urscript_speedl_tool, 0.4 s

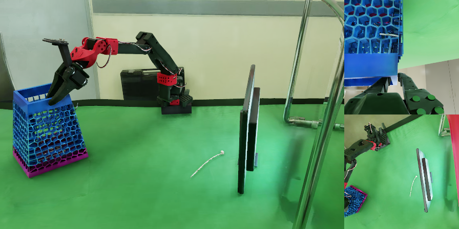R -263 215 586, -57 62 -55, 71 3 -70, 8. Camera 383, -3 41 91, 100 7 0

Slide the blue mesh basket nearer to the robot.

speedl(in_tool([0.022, -0.015, -0.088, 0.00, 0.13, 0.00]), a=5)
rq_move(255)
